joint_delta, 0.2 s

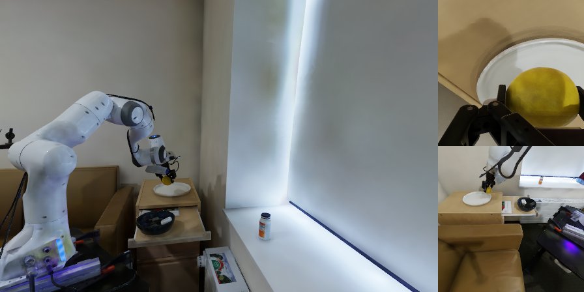R joints 9 49 13 -93 -29 165 22, 731 286 149, 40 15 -90, -32 95 2, 70. Camera -213 -848 609, 79 60 -15, 61 -79 3

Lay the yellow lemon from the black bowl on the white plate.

R507614526665498465424459
